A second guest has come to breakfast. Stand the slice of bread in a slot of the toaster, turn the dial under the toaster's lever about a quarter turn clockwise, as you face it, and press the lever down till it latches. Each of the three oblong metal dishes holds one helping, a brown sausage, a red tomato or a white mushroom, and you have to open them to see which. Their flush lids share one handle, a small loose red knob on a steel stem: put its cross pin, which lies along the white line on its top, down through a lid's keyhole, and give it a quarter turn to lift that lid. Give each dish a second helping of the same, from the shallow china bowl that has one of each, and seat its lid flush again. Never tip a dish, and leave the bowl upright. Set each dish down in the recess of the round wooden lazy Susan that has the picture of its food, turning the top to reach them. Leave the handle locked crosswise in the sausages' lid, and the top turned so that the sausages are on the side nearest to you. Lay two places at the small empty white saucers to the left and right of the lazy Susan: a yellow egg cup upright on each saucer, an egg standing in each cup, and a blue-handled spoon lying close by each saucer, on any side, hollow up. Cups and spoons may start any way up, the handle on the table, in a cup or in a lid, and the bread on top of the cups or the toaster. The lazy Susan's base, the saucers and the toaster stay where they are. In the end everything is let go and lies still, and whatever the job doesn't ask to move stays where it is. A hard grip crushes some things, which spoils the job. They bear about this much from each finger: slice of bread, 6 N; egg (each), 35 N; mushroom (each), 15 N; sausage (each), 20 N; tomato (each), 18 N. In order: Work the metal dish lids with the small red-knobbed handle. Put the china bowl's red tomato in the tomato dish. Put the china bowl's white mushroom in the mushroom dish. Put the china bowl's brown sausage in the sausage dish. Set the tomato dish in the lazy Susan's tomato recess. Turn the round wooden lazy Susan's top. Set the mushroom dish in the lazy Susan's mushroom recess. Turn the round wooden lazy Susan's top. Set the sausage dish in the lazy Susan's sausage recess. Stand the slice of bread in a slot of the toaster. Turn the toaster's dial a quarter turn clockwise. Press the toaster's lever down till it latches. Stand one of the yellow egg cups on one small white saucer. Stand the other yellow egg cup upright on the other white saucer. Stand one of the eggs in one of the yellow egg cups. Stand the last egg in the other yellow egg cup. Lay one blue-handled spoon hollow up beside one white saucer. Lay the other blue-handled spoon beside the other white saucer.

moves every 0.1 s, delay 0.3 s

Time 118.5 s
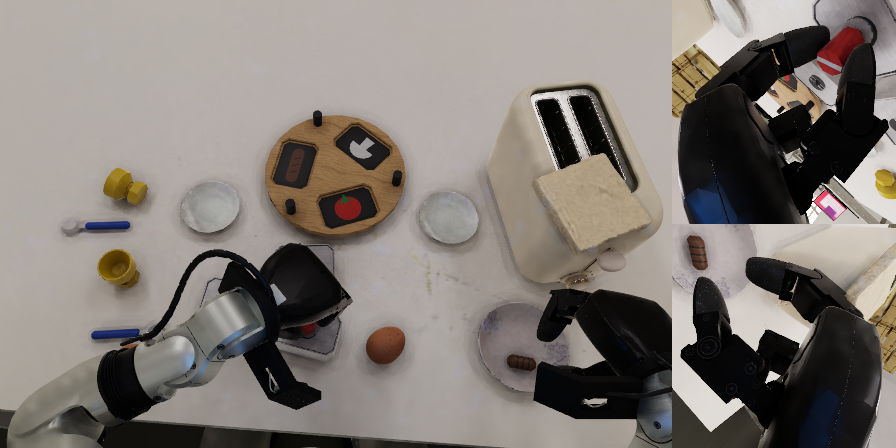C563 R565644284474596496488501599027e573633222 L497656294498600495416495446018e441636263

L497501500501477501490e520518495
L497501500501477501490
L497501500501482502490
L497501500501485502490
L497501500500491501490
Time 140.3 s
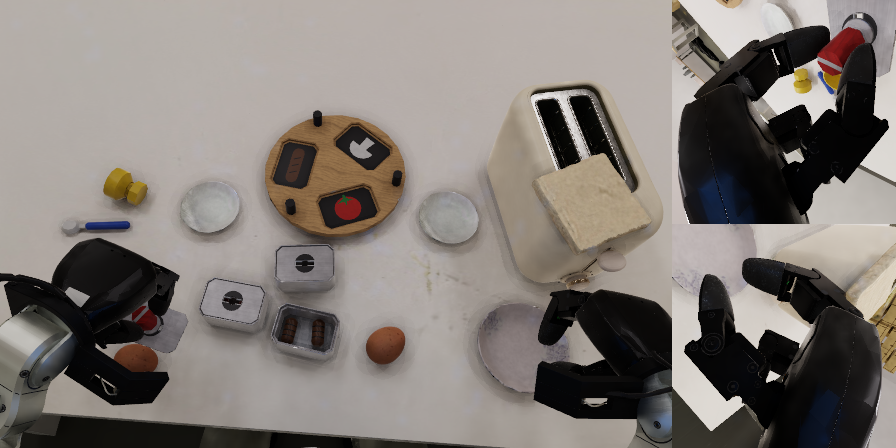C563 R565644284474597496488501599019e573633222 L452643291497600495443494418018e426623233

R499500500500499500505
R499500500500500500505
R500500500500500500505
R500500500500500500505 L515501502
R500500500500500500505 L530502503500498500490
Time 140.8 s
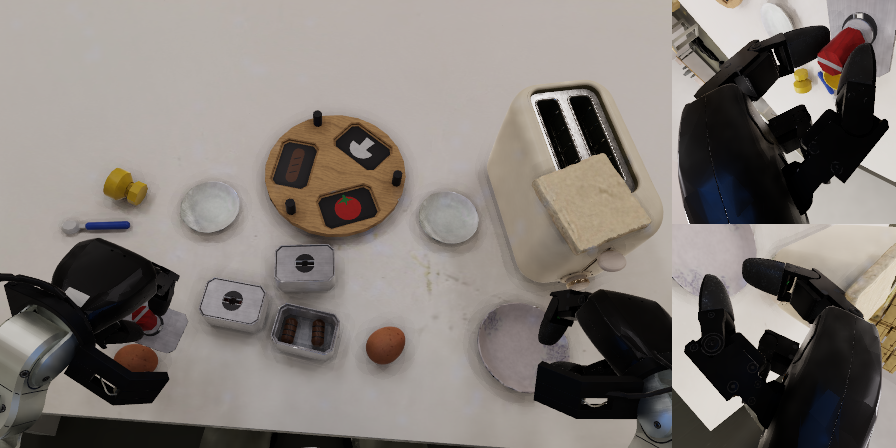C563 R565644284474597496489501599019e573633222 L452643291497600495443494418018e426624234

R500500500500500500505 L540503504500497500490
R500500500500500500505 L541505502499496500490
R500500500500500500505 L541506502498496500490
R500500500500500500505 L540507501498496500490
R500500500500500500505 L540507500498496500490
R500500500500500500505 L540508500498496501490e535526543
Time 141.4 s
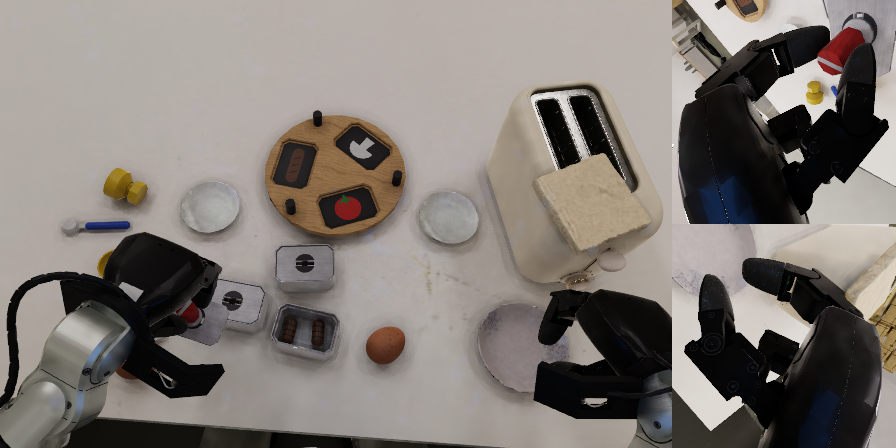C563 R565644284474597496489501599019e573633222 L466643293498600497445497417018e428627243

R500500500500500500505 L540506501499496502490e541525540
R500500500500500500505 L538506503499495503490
R500500500500500500505 L534505504500495503490
R500500500500500500505 L530505503500496502490
R500500500500500500505 L524504502501497503490
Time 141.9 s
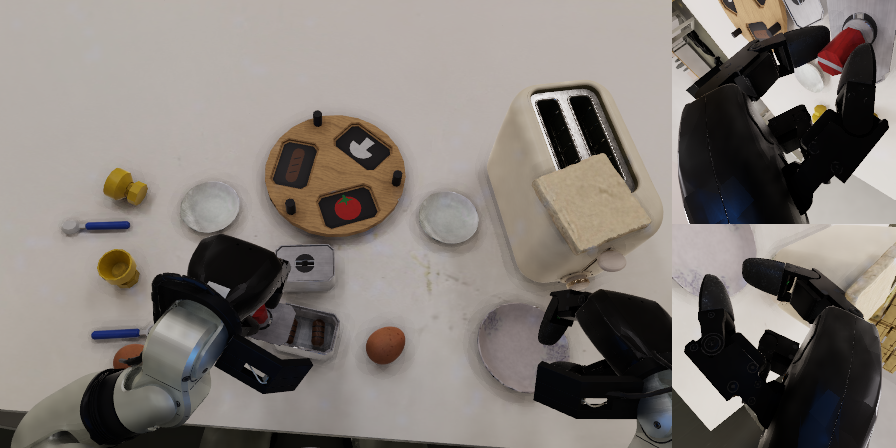C563 R565644284474597496489501599019e573633222 L485644294500600495448496414018e441637262

R500500500500500500505 L515502502501499502490
R500500500500500500505 L507506501
R500500500500500500505 L502510500
R500500500500500500505 L502511500
R500500500500500500505 L502509500
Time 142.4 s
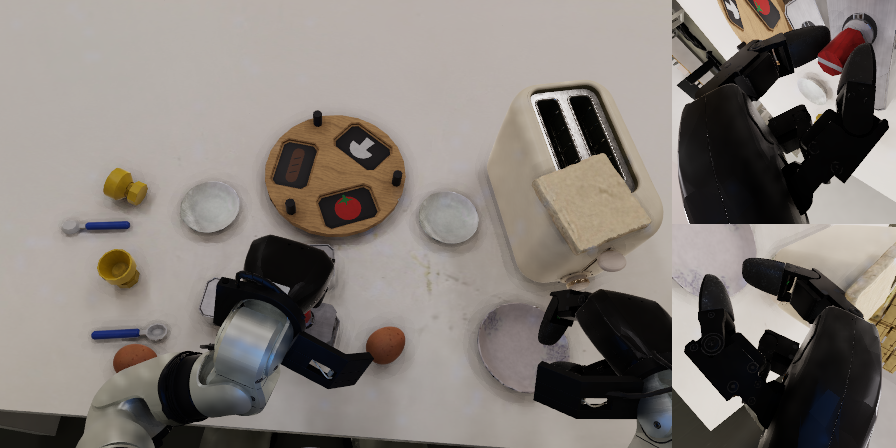C563 R565644284474597496489501599019e573633222 L496646295499600493453493412018e454641268

R500500500500500500505 L503508500
R500500500500500500505 L503508499
R500500500500500500505 L503506499
R500500500500500500505 L502505499
R500500500500500500505 L502506500
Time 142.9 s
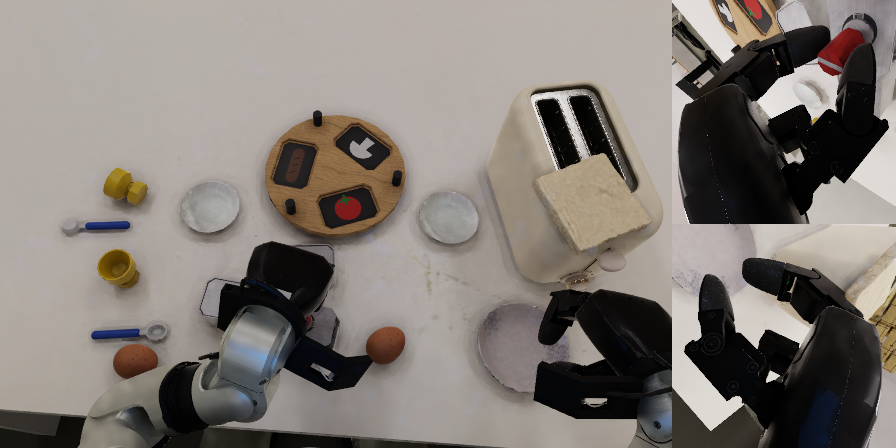C563 R565644284474597496489501599019e573633222 L496651295499600494453494412018e454642266

R500500500500500500505 L502505499
R500500500500500500505 L503502499
R500500500500500500505 L503500499
R500500500500500500505 L503499499
R500500500500500500505 L503499499
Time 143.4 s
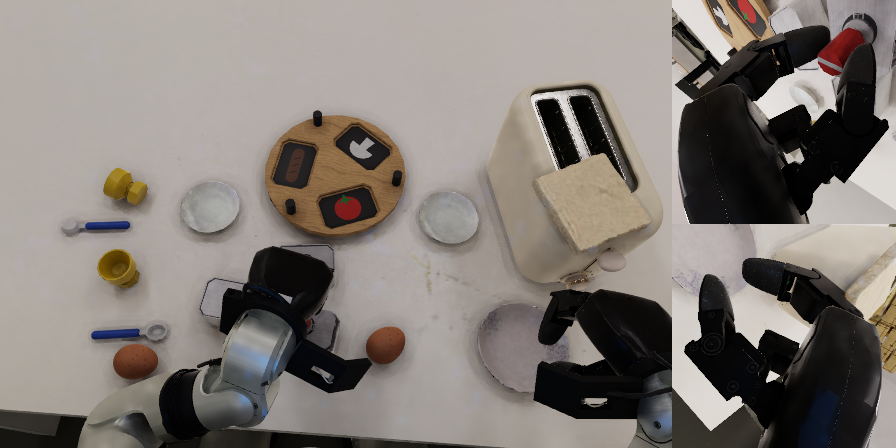C563 R565644284474597496489501599019e573633222 L496653295499600493453494412018e453643264

R500500500500500500505 L503499499
R500500500500500500505 L502498500
R500500500500500500505 L501498501
R500500500500500500505
R500500500500500500505
R500500500500500500505
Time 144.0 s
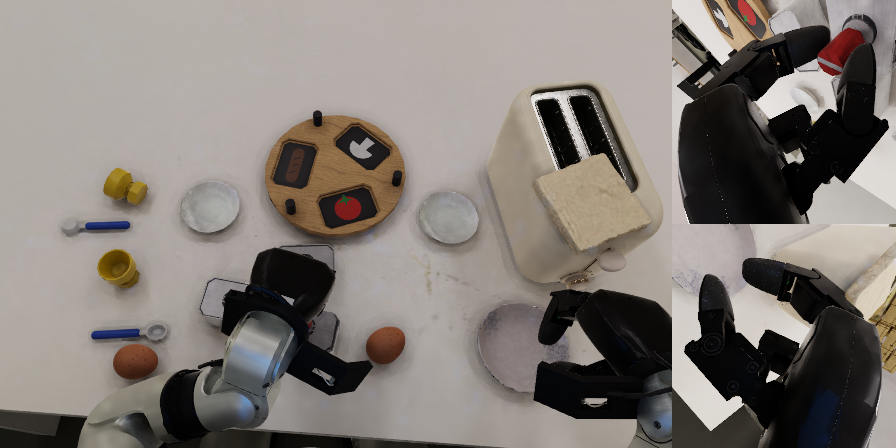C563 R565644284474597496489501599019e573633222 L496653295498600494453494412018e453643264

R500500500500500500505
R500500500500500500505 L501500499
R500500500500500500505 L501500498
R500500500500500500505 L500501498
R500500500500500500505 L500502497
R500500500500500500505 L499503496
R500500500500500500505 L499503496
R500500500500500500505 L501503498
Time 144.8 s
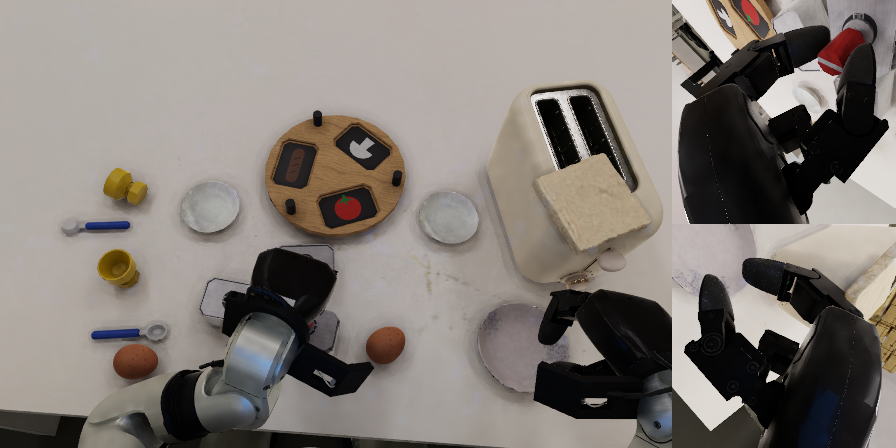C563 R565644284474597496489501599019e573633222 L497653294498600495452495412018e453643264

R500500500500500500505 L504502500
R500500500500500500505 L503502503
R500500500500500500505 L501503505
R500500500500500500505 L496503505
R500500500500500500505 L494503503
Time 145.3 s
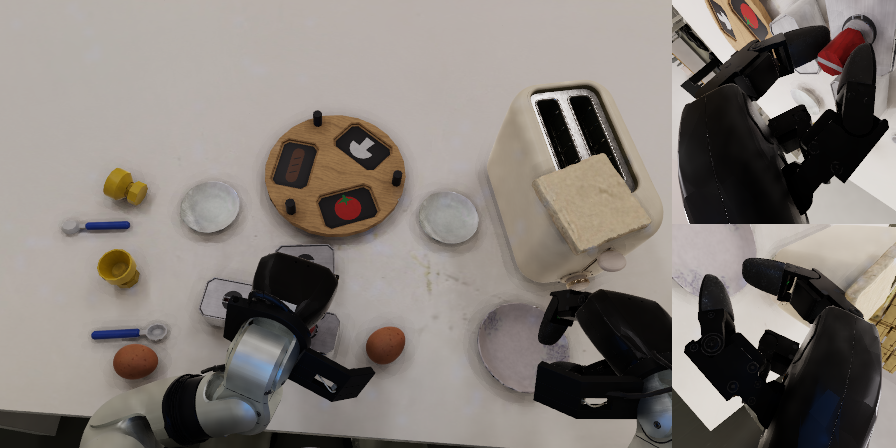C563 R565644284474597496489501599019e573633222 L498654294499600495452495413018e453644263

R500500500500500500505 L493502500
R500500500500500500505 L495502497
R500500500500500500505 L498502495
R500500500500500500505 L501502495
R500500500500500500505 L503501497
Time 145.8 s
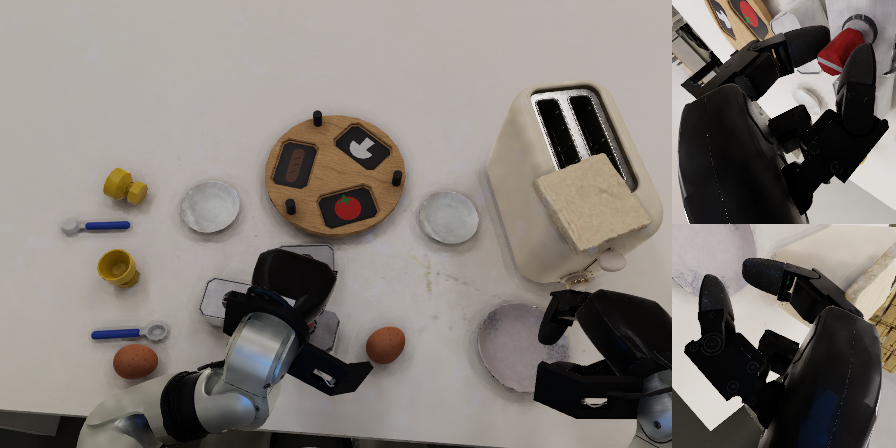C563 R565644284474597496489501599019e573633222 L497654295498600495452495413018e453643264

R500500500500500500505 L505502499
R500500500500500500505 L502502502
R500500500500500500505 L500503504
R500500500500500500505 L497502503
R500500500500500500505 L495502503
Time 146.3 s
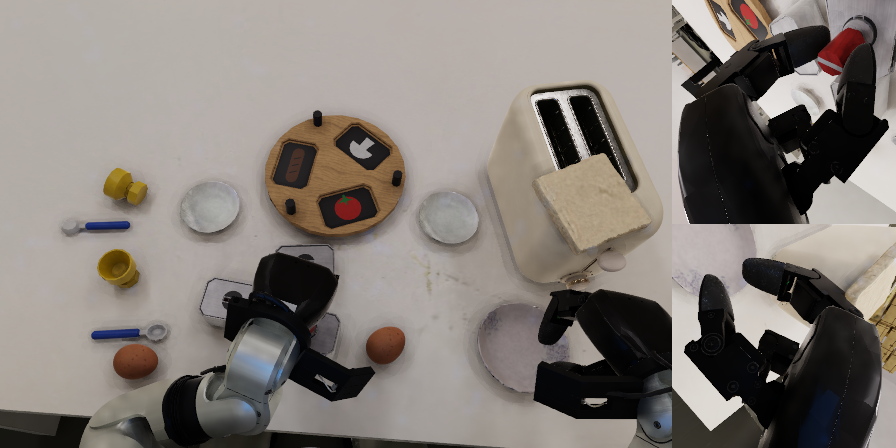C563 R565644284474597496489501599020e573633222 L497654294499600495452495413018e453644263

R500500500500500500505 L494502500
R500500500500500500505 L495501498
R500500500500500500505 L498501496
R500500500500500500505 L500502496
R500500500500500500505 L502502497
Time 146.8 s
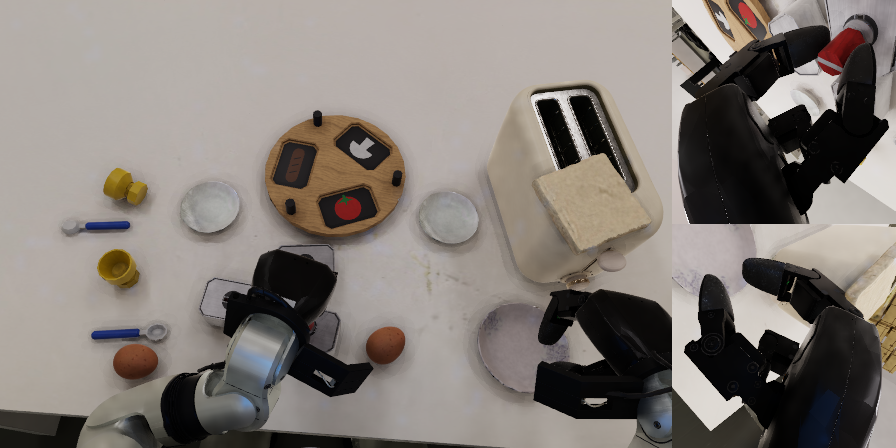C563 R565644284474597496489501599020e573633222 L497655295498600495452495413018e453644263

R500500500500500500505 L504502498
R500500500500500500505 L503502501
R500500500500500500505 L500503504
R500500500500500500505 L498503502
R500500500500500500505 L497503499
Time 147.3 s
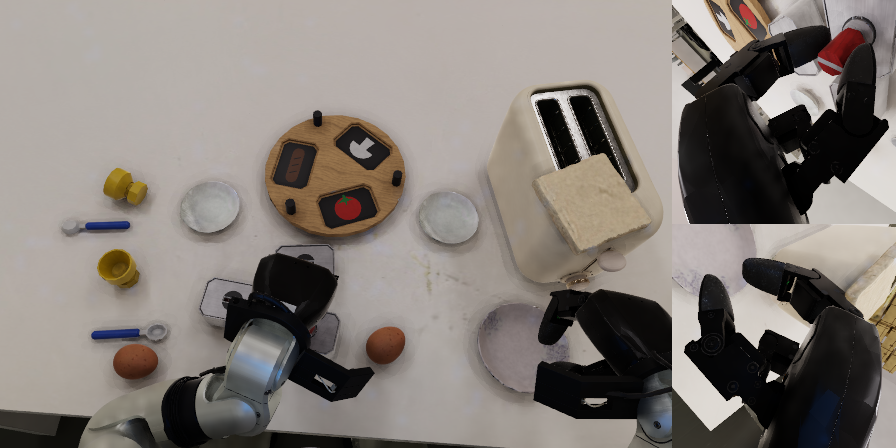C563 R565644284474597496488501599020e573633222 L497655294499600496452496413018e453644263

R500500500500500500505 L497503499
R500500500500500500505 L498502499
R500500500500500500505 L499502500e498497503
R500500500500500500505 L498502499
R500500500500500500505 L499502499
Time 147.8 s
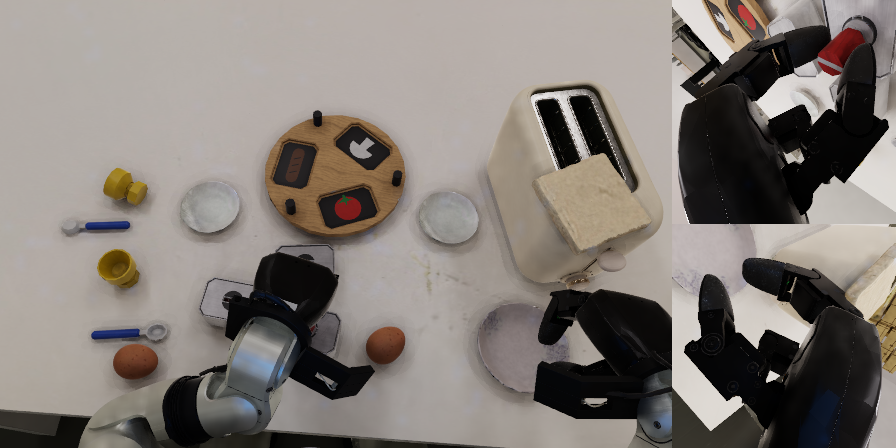C563 R565644284474597496488501599020e573633222 L497655294498600495452495413018e453644263

R500500500500500500505 L499502499
R500500500500500500505 L499502499
R500500500500500500505
R500500500500500500505
R500500500500500500505
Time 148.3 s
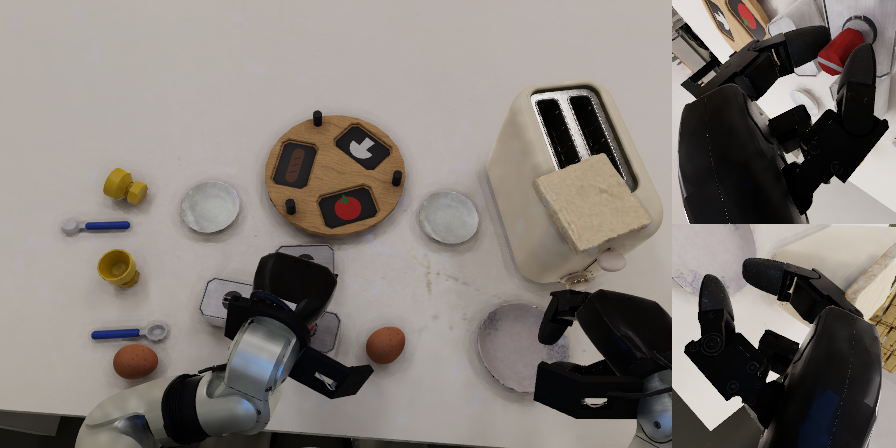C563 R565644284474597496488501599020e573633222 L497655295499600496452495412018e453643263

R500500500500500500505
R500500500500500500505
R500500500500500500505 L499500499499496500490
R500500500500500500505 L499500499499493500490
R500500500500500500505 L499499500499488499490
R500500500500500500505 L499500501500486498490
R500500500500500500505 L499500502500486498490
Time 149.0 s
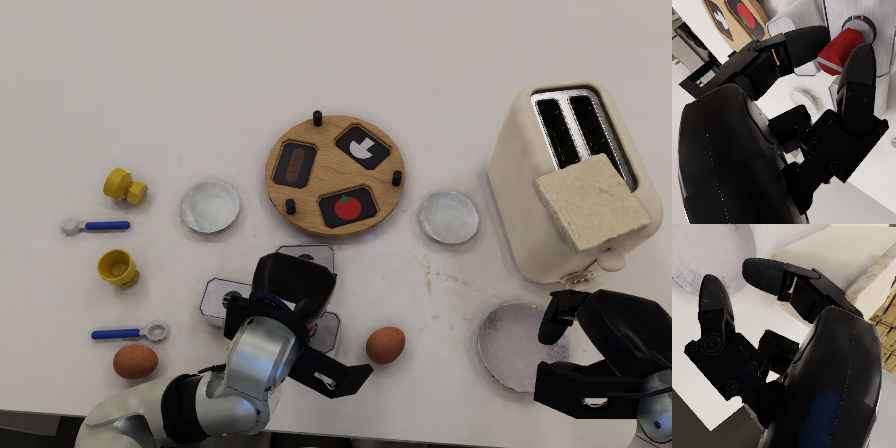C563 R565644284474597496488501599020e573633222 L497655294499600494455494411018e454644263

R500500500500500500505 L499500502500487498490
R500500500500500500505 L499500501500491499527
R500500500500500500505 L499500501501495500527e507505494
R500500500500500500505 L499500501501498501517e504504495
R500500500500500500505 L500497503502500500513
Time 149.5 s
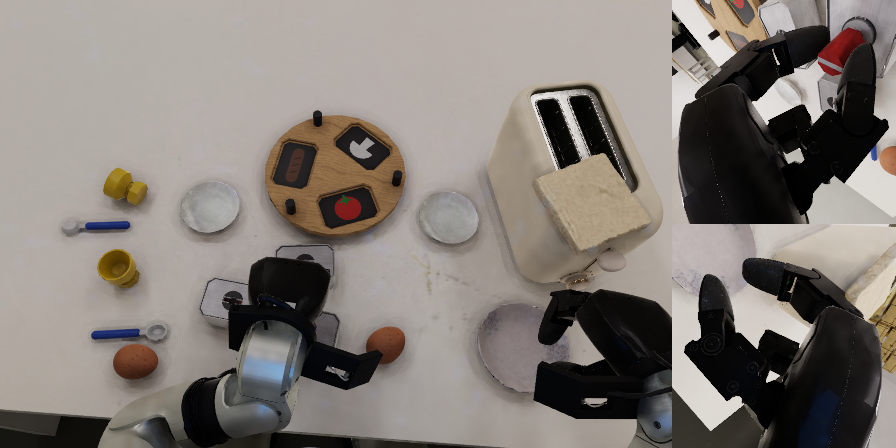C563 R565644284474597496488501599020e573633222 L497655294503600493471494404018e458646262

R500500500500500500505 L501496504503500500509
R500500500500500500505 L502497503502500499507
R500500500500500500505 L501498502502500499506
R500500500500500500505 L500498502502500500506
R500500500500500500505 L500499501501500500505
